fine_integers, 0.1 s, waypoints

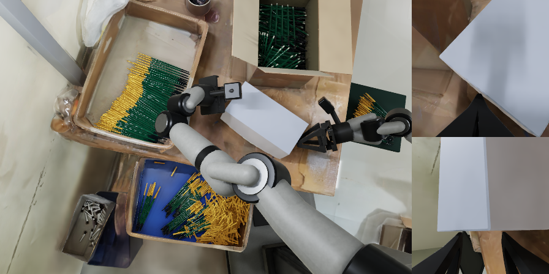R 324 52 82, -4 89 -45, 38 -41 -83, 40. L 482 241 89, 6 -76 -65, -98 7 -18, 0. Camera 242 398 940, 15 -8 -98, -14 -99 6
32358,5222,8226,-20035,-4156,-2002,4039,48240,24069,8929,16160,-18815,9265,0

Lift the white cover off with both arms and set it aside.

32675,5118,11781,-20005,-4200,-2179,4030,48426,23214,12360,15841,-18902,9344,0
